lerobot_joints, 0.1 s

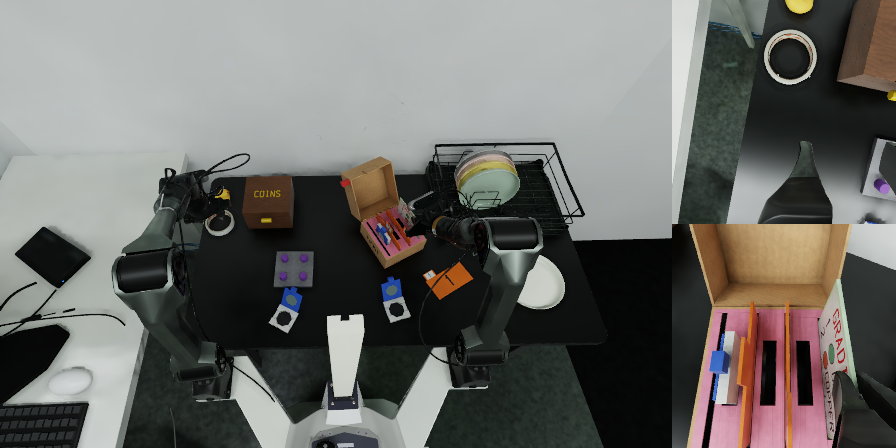R joints 0 110 -42 -51 -23 28, 407 -242 119, 62 29 -73, 43 -90 1, 3. L joints 6 101 -70 -2 48 -5, 388 333 213, 26 0 -97, 16 -99 4, 51. Camera -167 10 1078, 51 -2 -86, -5 -100 -1
{"right_j1.pos": -0.2, "right_j2.pos": 110.1, "right_j3.pos": -42.5, "right_j4.pos": -51.0, "right_j5.pos": -22.6, "right_j6.pos": 28.2, "right_grip.pos": 3, "left_j1.pos": 6.3, "left_j2.pos": 101.2, "left_j3.pos": -70.3, "left_j4.pos": -2.0, "left_j5.pos": 48.0, "left_j6.pos": -5.0, "left_grip.pos": 51}

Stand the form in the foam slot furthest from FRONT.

{"right_j1.pos": 0.3, "right_j2.pos": 111.6, "right_j3.pos": -42.8, "right_j4.pos": -46.7, "right_j5.pos": -24.1, "right_j6.pos": 24.6, "right_grip.pos": 0, "left_j1.pos": 6.3, "left_j2.pos": 101.2, "left_j3.pos": -70.3, "left_j4.pos": -2.0, "left_j5.pos": 48.0, "left_j6.pos": -5.0, "left_grip.pos": 50}
